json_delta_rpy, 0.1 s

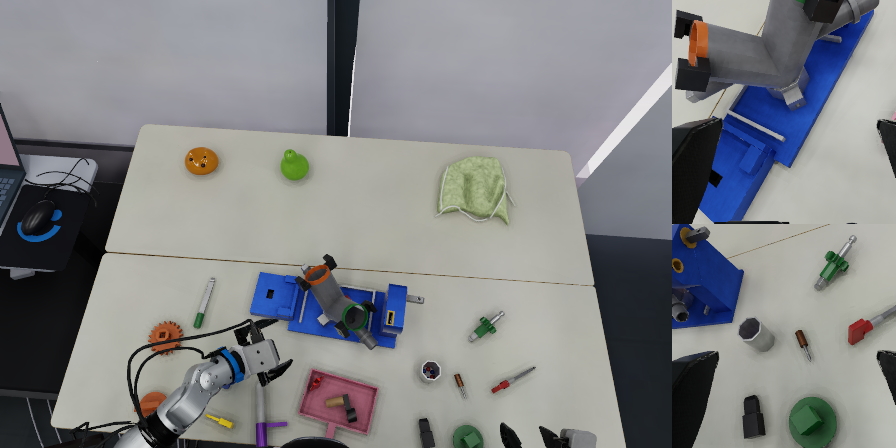R 139 -338 203, 81 25 -53, 2 -91 -40, 82. L 277 100 155, 55 -66 -51, -83 -40 -38, 78. Camera 39 -18 1109, 47 3 -88, 6 -100 0

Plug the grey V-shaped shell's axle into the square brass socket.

{"left": {"position": {"x": 10.1, "y": -12.9, "z": -5.4}, "rotation": {"roll": 1.4, "pitch": -1.1, "yaw": -1.9}, "grip": 0.93}}
